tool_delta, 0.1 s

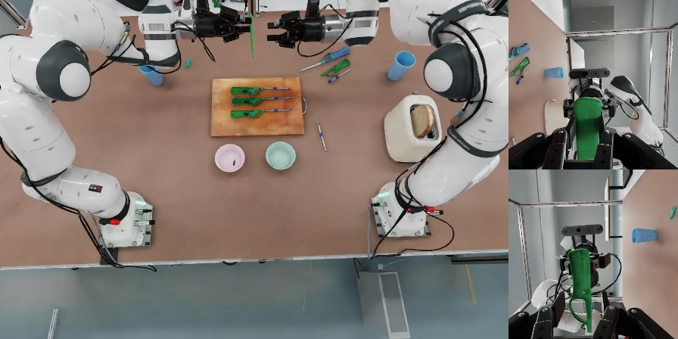R 45 750 755, -100 0 -6, 0 100 0, 51. L -29 741 778, 100 3 3, 3 -100 -4, 33. Camera 1098, -1 94 33, 100 1 0

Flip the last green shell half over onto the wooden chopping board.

R497500499500500501501 L516496510497502496467
